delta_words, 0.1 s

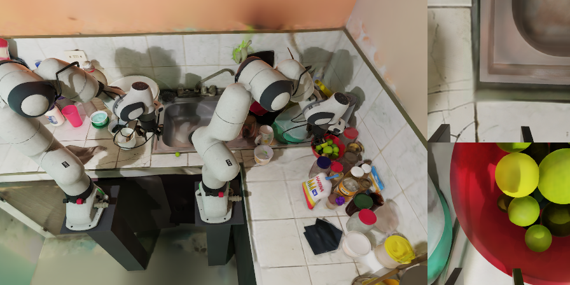R 520 1073 867, -3 99 14, 35 15 -93, 43. L -322 1054 864, -3 100 1, 100 2 7, 59. Camera 1189, 0 78 62, 100 0 0

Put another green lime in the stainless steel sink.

R left 37 up 12 near 10 tipnear 4 ccw 1 tipright 1 open 1 L left 31 up 25 away 4 tipnear 1 cw 1 tipright 1 close 1
